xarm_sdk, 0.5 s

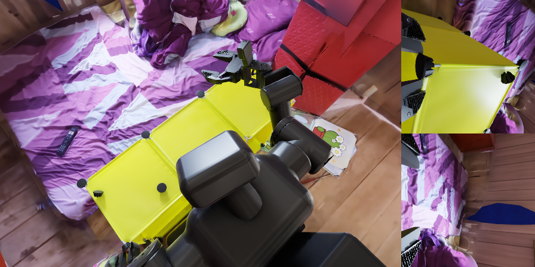R 478 -329 217, 92 28 -29, 29 -96 -2, 82. L 160 348 3, 72 -33 -61, -1 -88 47, 40. Camera 27 103 963, 29 -26 -92, -67 -75 0
right.set_servo_cartesian([478.1, -329.0, 216.7, -176.2, -73.4, 13.0])
right.set_gripper_position(850)
left.set_servo_cartesian([159.7, 347.8, 2.8, 142.7, -39.4, 25.4])
left.set_gripper_position(408)

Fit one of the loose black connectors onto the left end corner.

left.set_servo_cartesian([162.3, 347.8, 2.9, 142.8, -39.4, 25.2])
left.set_gripper_position(580)
